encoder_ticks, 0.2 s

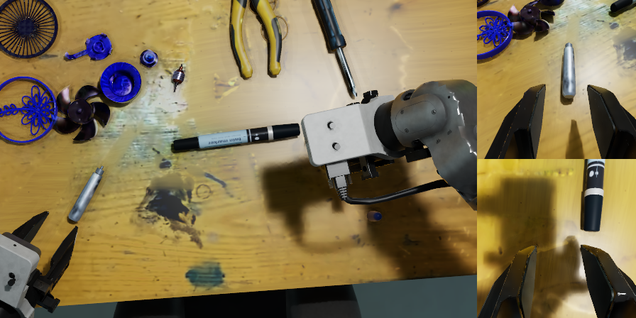R joints -31 -55 35 -8 5 16 68, 210 -120 39, -10 51 -85, 99 15 -3, 34. L joints 31 90 -40 -23 -42 -34 20, 142 183 44, 70 -42 -57, -52 -86 -1, 33. Camera 155 -5 721, 7 -2 -100, -7 -100 2
1700,1417,2449,1956,2107,2227,2820,34,2403,3071,1598,1786,1571,1656,2273,33

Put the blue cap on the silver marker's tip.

1701,1355,2484,1754,2040,2410,2812,34,2403,3071,1598,1786,1571,1656,2273,34
